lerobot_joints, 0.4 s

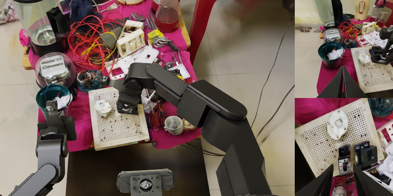R joints -65 3 73 -47 -55 34 68, 555 41 105, 9 22 -97, 97 -25 4, 41. L joints 18 -40 -40 120 27 48 -45, 454 237 202, 91 0 -41, 0 -100 0, 2. Camera -110 10 1094, 56 -3 -83, -6 -100 0
{"right_j1.pos": -65.5, "right_j2.pos": 3.5, "right_j3.pos": 73.0, "right_j4.pos": -46.7, "right_j5.pos": -55.4, "right_j6.pos": 33.6, "right_j7.pos": 67.6, "right_grip.pos": 41, "left_j1.pos": 17.5, "left_j2.pos": -39.6, "left_j3.pos": -39.7, "left_j4.pos": 120.4, "left_j5.pos": 27.0, "left_j6.pos": 48.3, "left_j7.pos": -45.1, "left_grip.pos": 2}

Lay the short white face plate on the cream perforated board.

{"right_j1.pos": -59.2, "right_j2.pos": 14.0, "right_j3.pos": 61.0, "right_j4.pos": -59.3, "right_j5.pos": -63.3, "right_j6.pos": 15.2, "right_j7.pos": 66.2, "right_grip.pos": 42, "left_j1.pos": 17.5, "left_j2.pos": -39.6, "left_j3.pos": -39.7, "left_j4.pos": 120.4, "left_j5.pos": 27.0, "left_j6.pos": 48.3, "left_j7.pos": -45.1, "left_grip.pos": 2}
